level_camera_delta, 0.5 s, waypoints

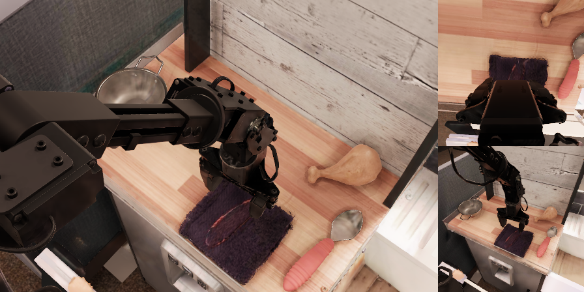R 20 562 280, 1 100 2, 82 0 -57, 51. Camera 619, 0 85 52, 100 0 0

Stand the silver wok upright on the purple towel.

R344492605499472501501
